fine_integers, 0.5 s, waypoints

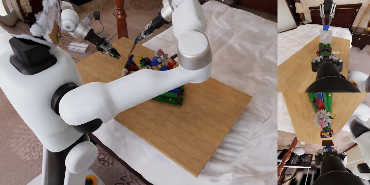R 489 45 429, -26 62 -74, -93 -37 1, 26. L 438 139 311, 42 -67 -61, -85 -53 0, 22. Camera -198 -616 1003, 52 49 -70, 69 -72 0
48884,4530,42942,-21597,14714,8443,2598,43804,13856,31070,21742,-12106,10746,2205

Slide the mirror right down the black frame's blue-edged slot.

49025,4997,41299,-23461,13563,8040,0,43800,13864,31059,21740,-12108,10740,2194
